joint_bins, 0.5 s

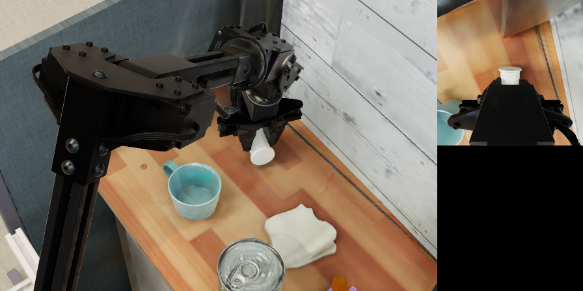R joints 30 33 1 10 49 -51, 342 220 34, 6 18 -98, 97 -26 2, 22. Camera 47 -186 620, 33 55 -77, 86 -51 0

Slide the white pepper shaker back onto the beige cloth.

115 124 133 134 141 40 1
